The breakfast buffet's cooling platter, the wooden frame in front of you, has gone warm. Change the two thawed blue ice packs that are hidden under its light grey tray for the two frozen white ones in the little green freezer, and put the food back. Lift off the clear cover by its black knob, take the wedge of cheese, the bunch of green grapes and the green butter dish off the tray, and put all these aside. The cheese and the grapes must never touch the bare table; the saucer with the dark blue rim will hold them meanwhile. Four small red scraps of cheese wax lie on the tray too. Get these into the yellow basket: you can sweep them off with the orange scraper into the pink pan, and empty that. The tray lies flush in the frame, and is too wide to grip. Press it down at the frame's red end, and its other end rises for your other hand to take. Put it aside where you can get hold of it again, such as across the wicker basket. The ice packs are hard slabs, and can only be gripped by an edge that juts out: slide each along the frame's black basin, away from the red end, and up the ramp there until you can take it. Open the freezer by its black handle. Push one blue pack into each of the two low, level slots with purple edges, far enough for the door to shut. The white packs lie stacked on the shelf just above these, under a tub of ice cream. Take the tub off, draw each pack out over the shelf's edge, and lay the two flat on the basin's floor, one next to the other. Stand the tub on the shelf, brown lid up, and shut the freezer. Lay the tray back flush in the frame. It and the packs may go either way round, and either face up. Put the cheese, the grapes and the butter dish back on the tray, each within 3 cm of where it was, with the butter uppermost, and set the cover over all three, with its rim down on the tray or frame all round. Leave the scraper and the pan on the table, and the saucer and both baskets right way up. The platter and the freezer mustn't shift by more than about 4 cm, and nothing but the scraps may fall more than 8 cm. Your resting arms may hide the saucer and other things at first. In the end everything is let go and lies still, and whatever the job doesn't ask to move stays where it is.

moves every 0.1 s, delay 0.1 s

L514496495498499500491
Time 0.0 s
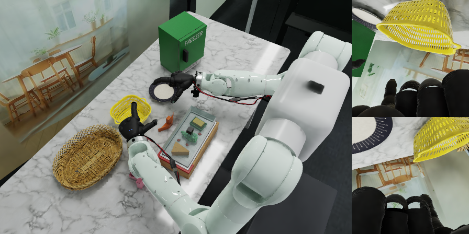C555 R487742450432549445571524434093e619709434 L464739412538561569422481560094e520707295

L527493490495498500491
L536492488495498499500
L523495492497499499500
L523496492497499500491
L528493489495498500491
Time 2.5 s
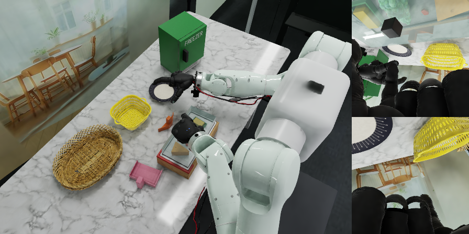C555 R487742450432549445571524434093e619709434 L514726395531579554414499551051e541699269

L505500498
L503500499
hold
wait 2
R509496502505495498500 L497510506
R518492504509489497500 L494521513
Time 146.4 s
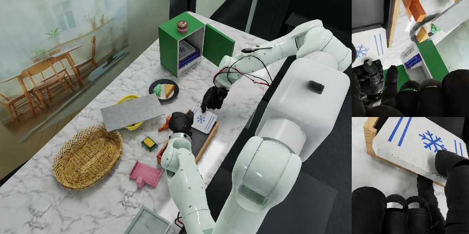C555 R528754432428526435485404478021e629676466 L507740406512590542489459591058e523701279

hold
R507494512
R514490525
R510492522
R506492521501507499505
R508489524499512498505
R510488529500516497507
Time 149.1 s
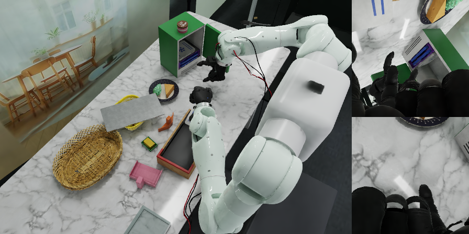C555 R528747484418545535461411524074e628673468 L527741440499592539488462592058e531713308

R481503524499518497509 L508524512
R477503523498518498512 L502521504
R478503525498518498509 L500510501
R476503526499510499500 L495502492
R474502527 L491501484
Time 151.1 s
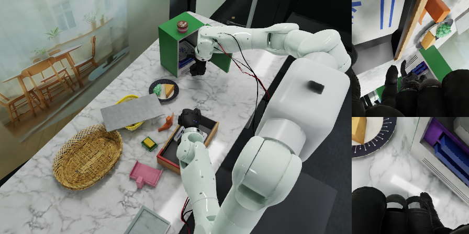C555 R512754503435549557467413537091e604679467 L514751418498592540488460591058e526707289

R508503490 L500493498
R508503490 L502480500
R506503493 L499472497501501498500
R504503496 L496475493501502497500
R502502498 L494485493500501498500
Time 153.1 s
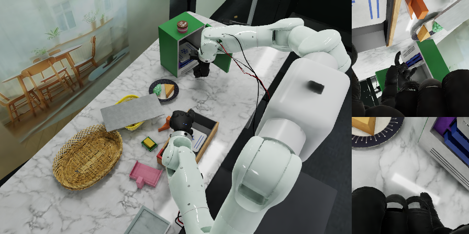C555 R515752499435550557466414538091e608676469 L508740408513590542489459591058e521701280

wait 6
R492500507
R487500513
R488500510
R491500509
R491500508
R492500508
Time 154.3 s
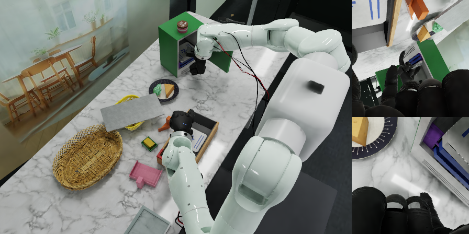C555 R510752504435550557466414538091e603676469 L508740408513590542488459591058e522701280

R493501506
R494501505
R496503502
R499506501
R500509499
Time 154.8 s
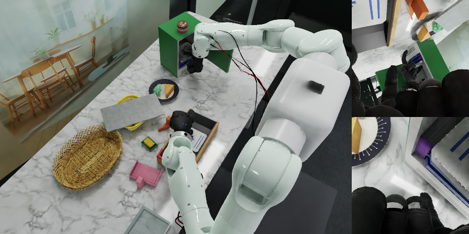C555 R508752507435550557467414538091e599677468 L508740408513590542488459591058e522701280

R500507499
R500504498
R501503498
R501503498
R501503498
R501503498
R501503498
R501503498
R501503498
R501503498
R501503498
R503503496
R505503493
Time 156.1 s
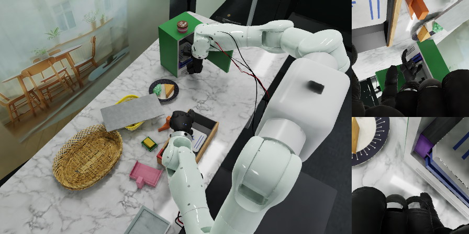C555 R508754507435550557467413537091e599677468 L508740408513590542488459591058e522701280

R507503491
R508503492
R508503492
R508503493
R508503493
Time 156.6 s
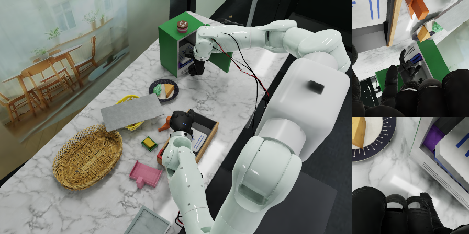C555 R510754504434549557467413537092e602677468 L508740408513590542488459591058e522701280

R508503493
R507503494
R504503497
R503503498
R503498498
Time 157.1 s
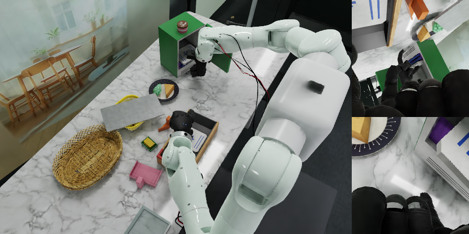C555 R512754502434549557467413537092e605677469 L508740408513590542488459591058e522701280

R504493497
R503494499
R500496501
R499498501
R499498501
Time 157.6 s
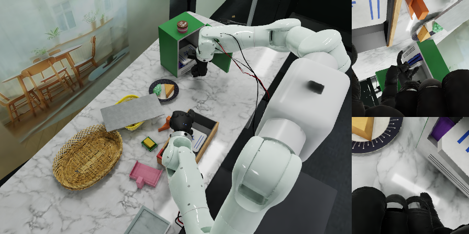C555 R513752501435550557466414538092e606676469 L508740408513590542488459591058e522701280

R499498501
R499498501
R499498501
R500498501
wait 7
R504496502505506503487
R509493504510511505487
R512494501512512506481
R512494500512512506487
R513495499511511505482
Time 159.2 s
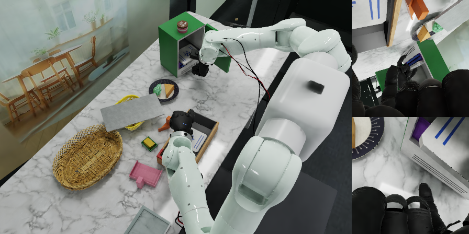C555 R516749504442536573479407529068e611676469 L508740408513590542488459591058e522701280

R513495500511511505488
R512495500511512505483
R512496500511512505487
R511496500511512506482
R511496499511511506488
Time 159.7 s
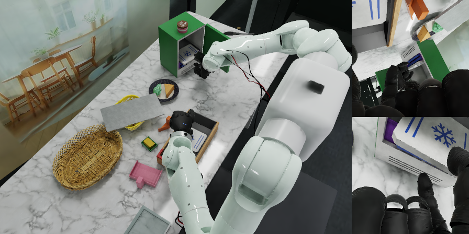C555 R523744506460512591494401511034e615678468 L508740408513590542488459591058e522701280

R503500501506506503500
R494505504e495511494
R491504509e493511494
R492504510
R492503511
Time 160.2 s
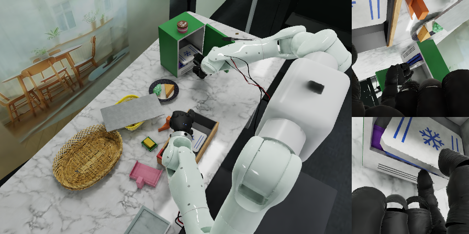C555 R522744509466504594498400503024e613682465 L508740408513590542488459591058e522701280

R491502511
R494501507500500500477
R497500502500500500477
hold
hold
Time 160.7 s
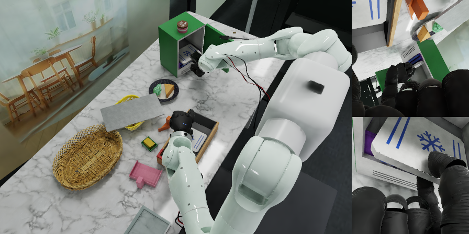C555 R520744512467504594498400503008e611683465 L508740408513590542488459591058e522701280

hold
R505500491
R511500484
R517500476e518504496
R518499473e520505494
R518499471499498500497
R516498473500497500497
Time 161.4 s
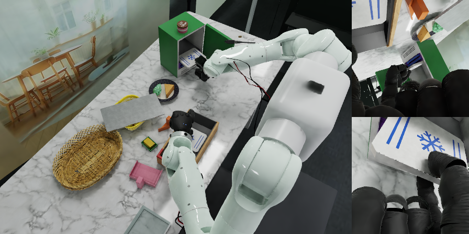C555 R526743503466504594498400503008e617684464 L508740408513590542488459591058e522701280

R513498477500496499497
R508500485
R506499489500496500497e512503495
R506499489500495500497e514504494
R507500488499496500497
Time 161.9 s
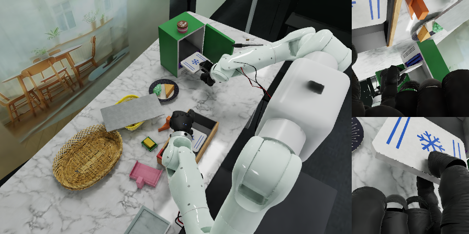C555 R530742494460504592498400503008e623683463 L508740408513590542488459591058e522701280

R506499491500496500497
R504498492501496500497
R504499493500497499497
R503499493500497500497
R504500493500496500497e510502495
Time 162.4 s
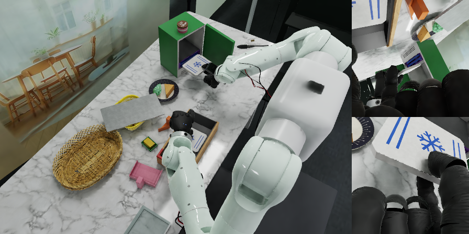C555 R532741490455504589498400503008e628682463 L508740408513590542488459591058e522701280

R504501494500497499497e509504494
R503501496
R500500497
hold
hold
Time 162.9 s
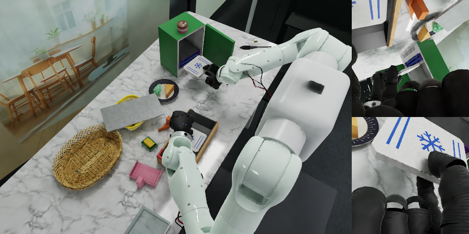C555 R533741488452504588497400503008e631681462 L508740408513590542488459591058e522701280

hold
R503500492500492499497
R506500485500484498497
R511500484500482497497
R511500483500482496497
R510499483501482496497
R509500483501482497497
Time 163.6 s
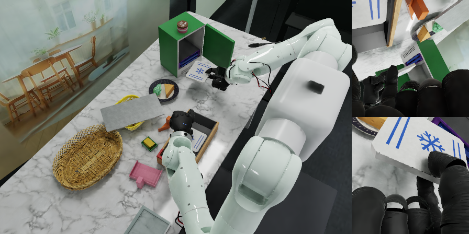C555 R536740481430506571493400501008e638672464 L508740408513590542488459591058e522701280

R509502482500482496497
R510502482500482496497
R508501483500482496497
R507502483500482496497
R505501483501482496497
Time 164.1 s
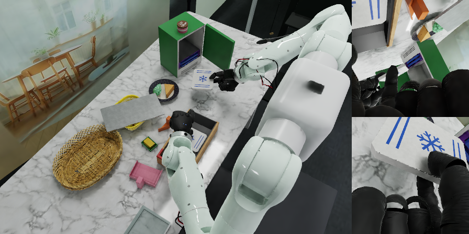C555 R539740471411510544487401497008e643660466 L508740408513590542488459591058e522701280

R505501483501482496497
R503501483500482497497
R502501484500482497497
R501501484501482496497
R499501485501482496497
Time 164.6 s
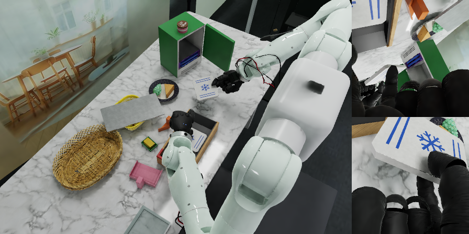C555 R540741461402516511483402492008e644654466 L508740408513590542488459591058e522701280

R497501485500483497497
R495500487500483498497
R494500485500482498497
R493500485501483498497
R491500485501483497497
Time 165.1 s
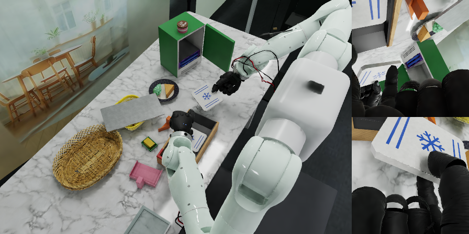C555 R538742452405522478481403485008e643655467 L508740408513590542488459591058e522701280

R491500485500483497497
R490500485500482498497
R491500485500482498497
R490501485500483498497
R490502486500484498497
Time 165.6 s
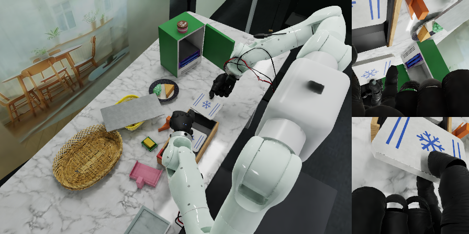C555 R535742443419527448482404478008e639664467 L508740408513590542488459591058e522701280

R494502491499490499497
R495503494499497500497
R496506494
R496506492500499499497
R497505493
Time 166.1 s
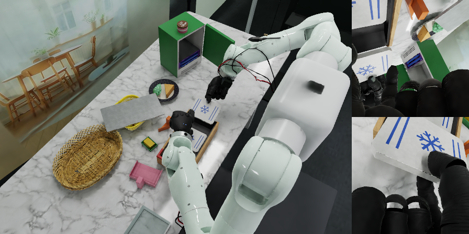C555 R532744438426528438484404476008e634670467 L508740408513590542488459591058e522701280

R497505494
R498505494
R498505495500499500497e494499503
R498504495e493498504
R500502498
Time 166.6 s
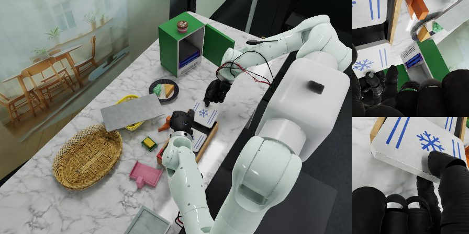C555 R530746435427528438484404476008e632672467 L508740408513590542488459591058e522701280

hold
hold
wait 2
R499506499
R498510497
R498510495499500499497
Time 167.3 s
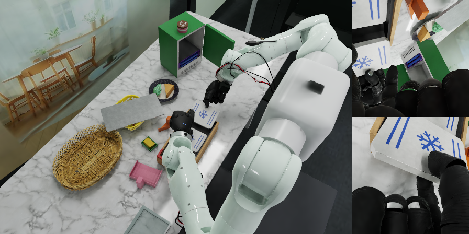C555 R530748435427529438484404475008e631672467 L508740408513590542488459591058e522701280

R499509496
R499508497
R499508496
R499505496e495498503
R500505497e495497503
